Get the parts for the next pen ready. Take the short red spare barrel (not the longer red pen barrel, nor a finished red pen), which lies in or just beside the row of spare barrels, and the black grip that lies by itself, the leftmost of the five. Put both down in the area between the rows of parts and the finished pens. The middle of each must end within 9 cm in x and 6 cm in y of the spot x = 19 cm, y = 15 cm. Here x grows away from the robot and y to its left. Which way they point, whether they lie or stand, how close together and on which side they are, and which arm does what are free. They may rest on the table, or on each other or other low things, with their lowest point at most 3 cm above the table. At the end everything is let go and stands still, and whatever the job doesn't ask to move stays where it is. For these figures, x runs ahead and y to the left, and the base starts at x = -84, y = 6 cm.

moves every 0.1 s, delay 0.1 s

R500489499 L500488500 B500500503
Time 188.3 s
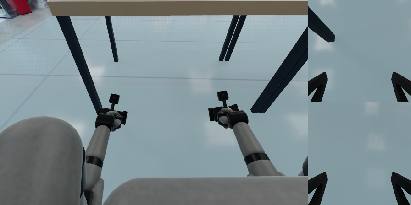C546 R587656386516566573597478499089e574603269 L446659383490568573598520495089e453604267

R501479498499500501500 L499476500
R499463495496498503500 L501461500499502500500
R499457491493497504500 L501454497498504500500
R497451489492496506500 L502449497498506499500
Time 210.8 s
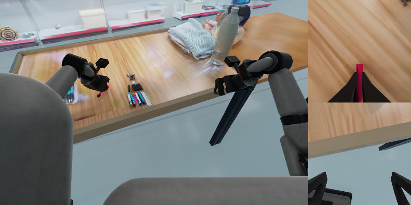C546 R575610375491586550598499518089e591586281 L440624395519584550594500465007e429567289

L504501502
L504500502
L503500501
L503500501
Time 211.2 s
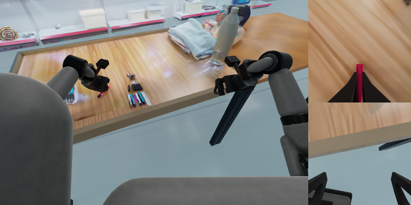C546 R575610375491586550598499518089e591586281 L440625395519584551594500465007e429567290

L503500501500500499512
L504500500500500499512
L503499500500501499508
L501498501
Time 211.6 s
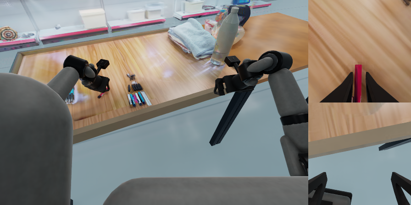C546 R575610375491586550598499518089e591586281 L441625395519584551594500465018e429567290

L501498501
L502498500
L502499500
L502498500
L502498501
L502498501
L502498500
L502499500
L502498500
L502498501
L502498501
L503498501
L502498500
L502498500
L502498500
L502498501
L502498501
L502498500
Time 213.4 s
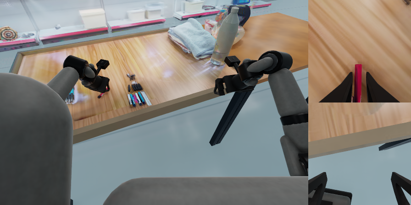C546 R575610375491586550598499518089e591586281 L440625395519584550594500465019e429567290

L501498500
hold
L501499501
L502498501
L502498501
L501491500
L502483500
L503481501500499500500
L504481503501497500500
L512488504501493500500
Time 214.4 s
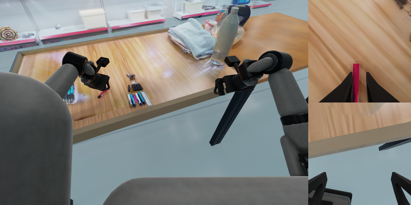C546 R575610375491586550598499518089e591586281 L441620395518584551594500466019e431568291

L522494503500490500500
L535499503500487499500
L539504502499485498500
L540505503499485497500
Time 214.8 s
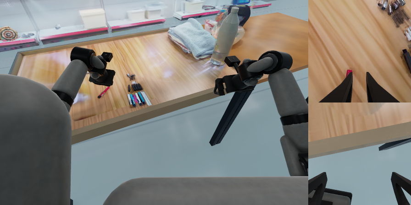C546 R575610375491586550598499518089e591586281 L449618397506584554599503485019e439574293

L536503503500487498500
L529502502500490498500
L517502500500495499500
L511501500500495500500e529510502
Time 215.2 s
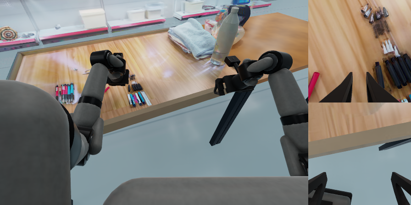C546 R575610375491586550598499518089e591586281 L461619399502584555600499498019e455582296

L507502500499493501500e533510502
L519503501499495497500
L519502501500497498500
L507501500500496500500
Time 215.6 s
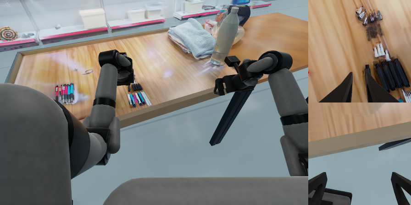C546 R575610375491586550598499518089e591586281 L465618399497583555600500505019e464585297

L503503499499496500500
L504502500500496500500e522502501
L507501501500497500500e526502501
L511502500500498498500
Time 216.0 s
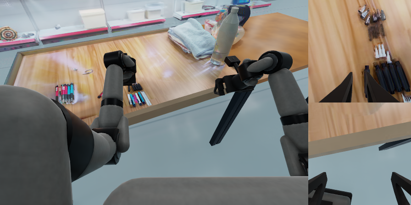C546 R575610375491586550598499518089e591586281 L465620399492584554599502511019e469586297

L508500500
hold
L498500499
L498499499
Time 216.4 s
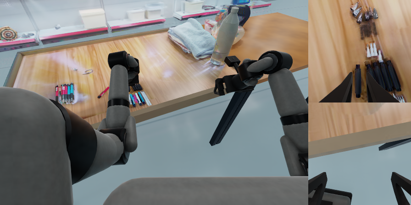C546 R575610375491586550598499518089e591586281 L468621399494584554599500511019e473586297

L498499500
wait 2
L499500498
L499502496
L499504495
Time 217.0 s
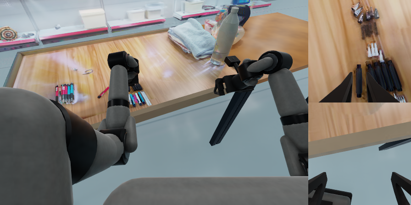C546 R575610375491586550598499518089e591586281 L467621399494584554599500512019e473587297

L499506496
L500506497e511503497
L500504498e513501498
L507504499
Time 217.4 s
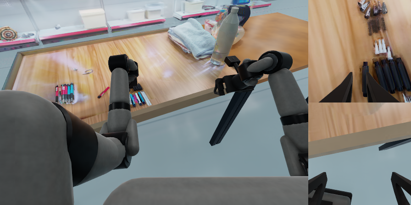C546 R575610375491586550598499518089e591586281 L465623398490583554599503513019e475588296

L506505499
L502506499
L502505500
L502504501
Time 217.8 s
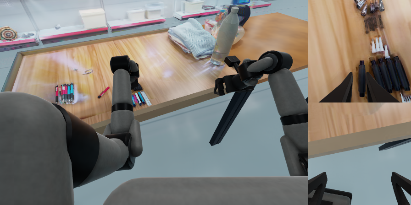C546 R575610375491586550598499518089e591586281 L466624398492583554599501513019e477589295

L501505500
L502505500e508500499
L501505500e508499499
L504504500
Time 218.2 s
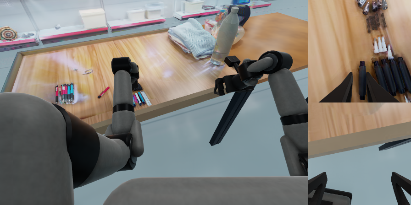C546 R575610375491586550598499518089e591586281 L466625398491583554599502513019e478589295

L500500500500500500500
hold
hold
hold
L500500500500500500489
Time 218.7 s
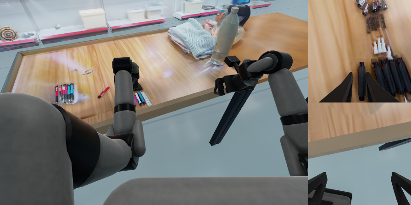C546 R575610375491586550598499518089e591586281 L466625398491583555599502513019e478589295

L500500500500500500489
L500500500500500500495
hold
L500493500
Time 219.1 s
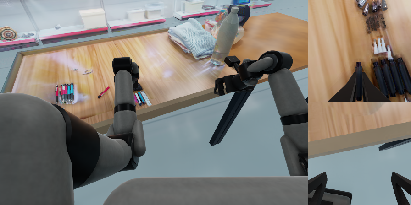C546 R575610375491586550598499518089e591586281 L466625398491583555599502513008e478589295

L500486500
L500479500
L501475501
L501479503
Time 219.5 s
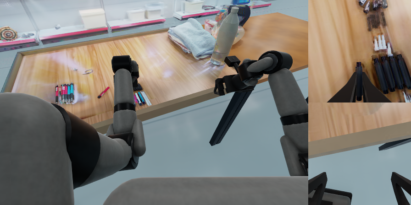C546 R575610375491586550598499518089e591586281 L466622397491584553599502513008e478588296

L501488503
L502496500
L502497500
L502497500
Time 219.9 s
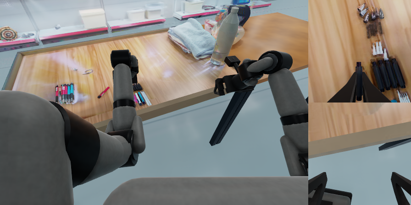C546 R575610375491586550598499518089e591586281 L466619398491584554599502513008e478587297

L502497500
L502497500
L502497500
L501497500
L501497500
L501498500
L501498500
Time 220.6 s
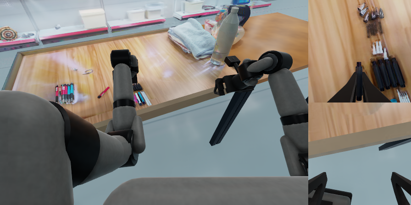C546 R575610375491586550598499518089e591586281 L466618398491584554599502513008e478587297

L501498500
L501498500
L501498500
L501498501
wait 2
L495498501
L491498501
L477496504
L466497506
L458497507500499500500
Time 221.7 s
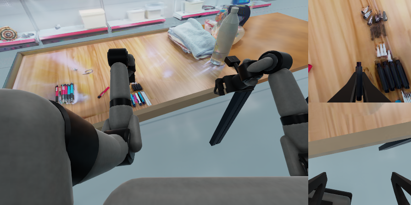C546 R575610375491586550598499518089e591586281 L459618399491584554599502513008e474586298

L460497507
L466496507
L467498507501500499500
L468500508
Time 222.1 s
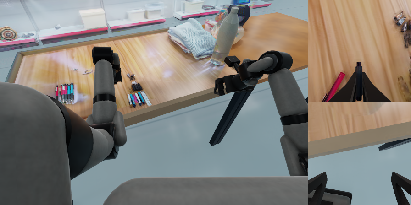C546 R575610375491586550598499518089e591586281 L446619401493584553599501512008e465582299

L466500507
L479498504
L486499504
L487503504
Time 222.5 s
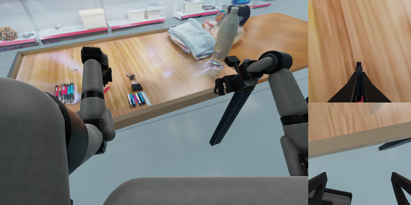C546 R575610375491586550598499518089e591586281 L437620402492584553599501513008e459579300

L484504504
L484503503
L490500503
L494500503
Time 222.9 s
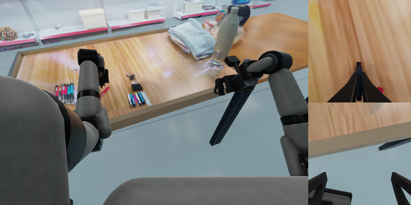C546 R575610375491586550598499518089e591586281 L433623403492584553599501513008e458578301

L495501503
L494504502
L495503501
L496501501
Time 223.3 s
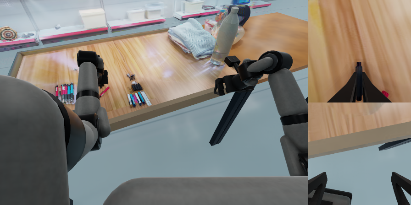C546 R575610375491586550598499518089e591586281 L432625403492584553599501513008e457577301

L497500502
L497501501
L498500501
L498500501501500499512
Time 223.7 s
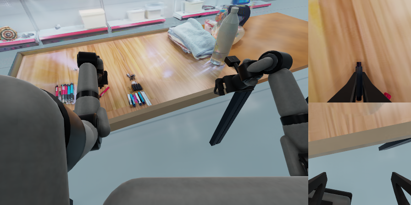C546 R575610375491586550598499518089e591586281 L431625404492584554599501513008e457577301

L498500500501500499512
L498499500501500500508
L498499501
L498499500
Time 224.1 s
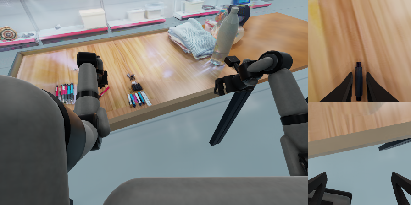C546 R575610375491586550598499518089e591586281 L431625404493584554599501512019e457577301

L498499501
hold
L498499500
L498498501
L498499500
L498499500
L498499500
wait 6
L500495500
L500491500
L500483498503500500500
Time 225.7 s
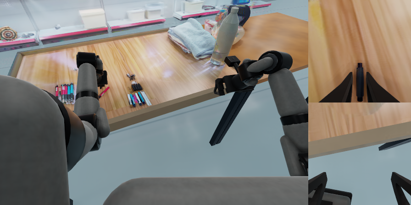C546 R575610375491586550598499518089e591586281 L431624404493583555599501512019e457578300

L501478495505500500500
L502478491507500501500
L503483487507500501500
L502490487506500501500
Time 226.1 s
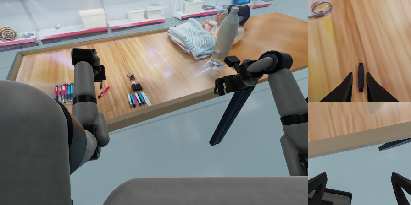C546 R575610375491586550598499518089e591586281 L431615403492577563599500513019e456583297

L501493489504500501500
L501497494
L501499497
hold
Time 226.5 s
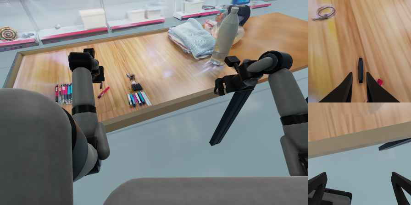C546 R575610375491586550598499518089e591586281 L431612400491574567599500513019e456588292

hold
hold
hold
hold
hold
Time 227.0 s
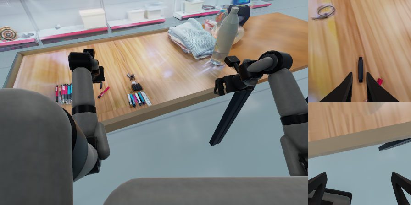C546 R575610375491586550598499518089e591586281 L431612400491574567599500513019e456588292

hold
hold
hold
hold
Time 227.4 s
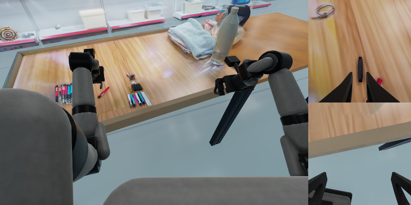C546 R575610375491586550598499518089e591586281 L431613399491574567599500513019e456588292

hold
hold
hold
hold
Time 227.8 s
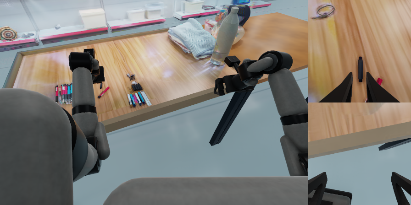C546 R575610375491586550598499518089e591586281 L431613399491574567599500513019e456588292

done
